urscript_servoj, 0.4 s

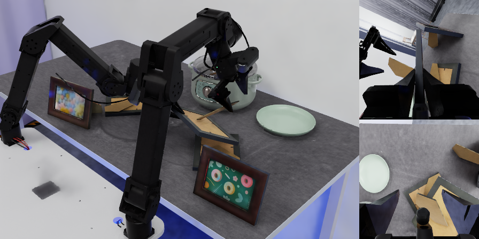R joints 11 108 112 -81 18 93, 394 -287 213, 27 -27 -92, -96 -13 -24, 79. L joints -46 114 68 33 36 73, 301 -156 152, 11 -97 -20, -44 13 -89, 13. Camera -496 -897 772, 63 59 -50, 68 -73 1
servoj([0.1862, 1.8822, 1.9501, -1.4177, 0.3211, 1.6183]) # right
rq_move(26) # right
servoj([-0.8115, 1.9958, 1.1813, 0.5687, 0.6330, 1.2764]) # left
rq_move(216) # left

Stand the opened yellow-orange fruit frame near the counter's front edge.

servoj([0.2068, 1.9027, 2.0589, -1.5210, 0.3300, 1.6377]) # right
rq_move(22) # right
servoj([-0.8191, 1.7984, 1.1144, 0.2429, 0.6600, 0.9021]) # left
rq_move(255) # left
